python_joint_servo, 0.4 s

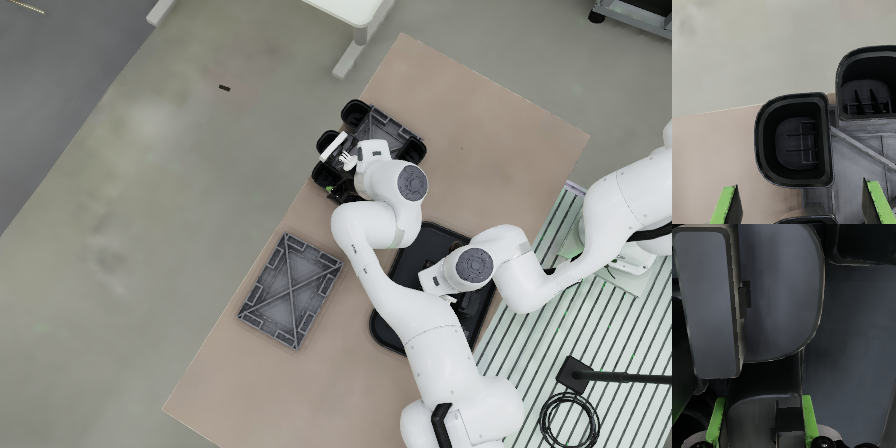R joints 15 1 35 -131 -6 130 -43, 334 -27 60, 1 -8 -100, 99 13 0, 45. L joints -32 39 -12 -71 34 132 -51, 681 -93 137, 51 -5 -86, -10 -100 1, 76. Camera 465 289 1528, 11 -19 -97, -86 -51 0
right.servo_j([0.266, 0.020, 0.607, -2.278, -0.096, 2.264, -0.752])
right.gripper.move(0.045)
left.servo_j([-0.557, 0.679, -0.217, -1.240, 0.594, 2.312, -0.896])
left.gripper.move(0.076)

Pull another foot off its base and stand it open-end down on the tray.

right.gripper.move(0.005)
left.servo_j([-0.555, 0.679, -0.213, -1.242, 0.593, 2.311, -0.895])
